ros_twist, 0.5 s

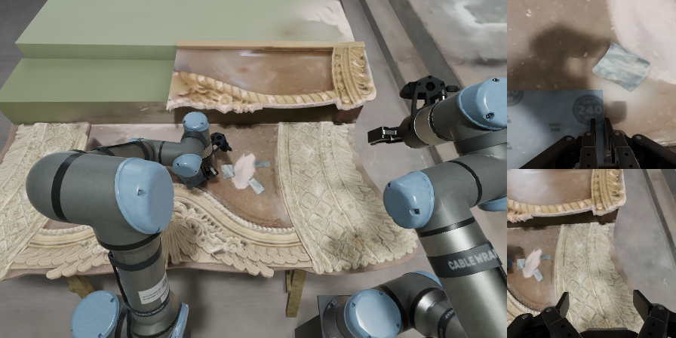R 370 -384 423, 48 1 -88, 0 -100 -1, 88. L 520 132 21, 0 0 -100, -73 -68 0, 16. Camera -83 -32 984, 55 -2 -84, -1 -100 2

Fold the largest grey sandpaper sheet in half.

right_twist: {linear: {x: 0.000, y: 0.000, z: 0.000}, angular: {x: 0.00, y: 0.00, z: 0.00}}
right_gripper: {position: 0.088}
left_twist: {linear: {x: -0.001, y: 0.000, z: 0.000}, angular: {x: 0.00, y: 0.00, z: 0.00}}
left_gripper: {position: 0.000}
